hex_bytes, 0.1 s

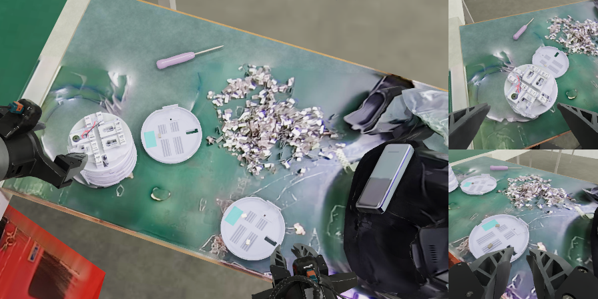R 98 1007 251, -17 58 80, 98 0 21, 22. L -243 917 397, 37 80 48, 80 -1 -61, 79. Camera 1062, 0 92 39, 100 0 0

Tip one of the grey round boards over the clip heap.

83A80F891800800800BBC800800800800800800000
